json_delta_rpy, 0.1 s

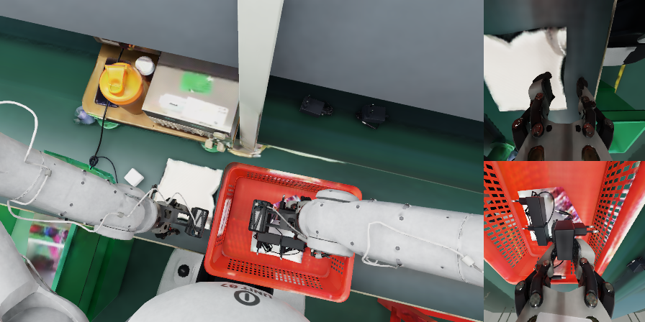R 261 -95 115, 1 13 -99, 100 5 2, 30. L 182 198 23, -1 -30 -95, -100 2 1, 45. Camera 229 30 897, 17 4 -98, 23 -97 0

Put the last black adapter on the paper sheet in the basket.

{"right": {"position": {"x": -1.9, "y": 6.3, "z": -5.1}, "rotation": {"roll": 0.0, "pitch": 0.0, "yaw": -0.9}, "grip": 0.07}, "left": {"position": {"x": 0.0, "y": 0.4, "z": 0.0}, "grip": 0.38}}
